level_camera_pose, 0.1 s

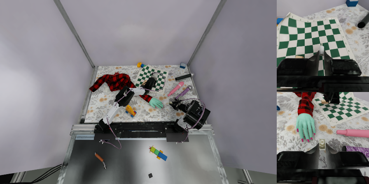R 298 910 412, -70 25 67, 69 -2 73, 19. L 155 909 678, 43 29 85, 89 1 -46, 15. Camera 957, -1 86 51, 100 2 0
R575728353430525567569498573019 L539727420543529585589501454015

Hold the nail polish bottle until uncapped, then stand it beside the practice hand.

R573726353428521566568501573000 L538729420543529586589501455001
